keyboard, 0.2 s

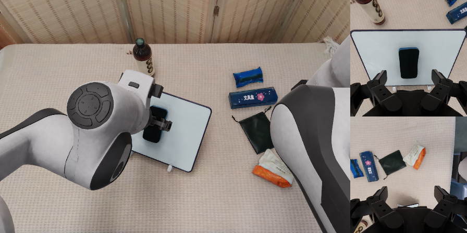R 243 535 189, 1 100 2, -4 2 -100, 85. L -87 643 260, 13 94 32, 93 -1 -36, 85. Camera 852, -2 92 38, 100 2 0

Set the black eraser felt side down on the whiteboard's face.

-
